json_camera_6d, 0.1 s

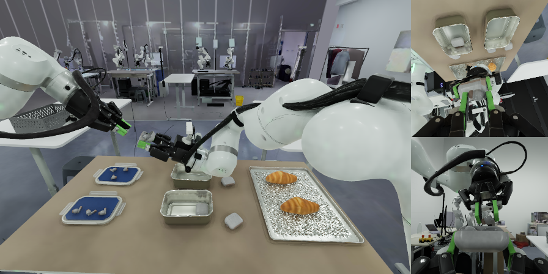R -213 9 611, -89 -34 -30, -13 -44 89, 60. L -270 -27 600, 69 60 39, 4 -58 81, 23. Camera 575, 1 -90 -44
{"right": {"position": [-0.213, 0.009, 0.611], "rotation": [0.436, -0.832, -0.344, -0.131, -0.437, 0.890], "gripper": 0.060}, "left": {"position": [-0.270, -0.027, 0.600], "rotation": [-0.719, 0.548, 0.427, 0.043, -0.578, 0.815], "gripper": 0.023}}

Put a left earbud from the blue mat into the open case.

{"right": {"position": [-0.213, 0.008, 0.611], "rotation": [0.436, -0.831, -0.344, -0.131, -0.437, 0.890], "gripper": 0.020}, "left": {"position": [-0.212, -0.048, 0.599], "rotation": [-0.631, 0.715, 0.300, -0.101, -0.460, 0.882], "gripper": 0.000}}
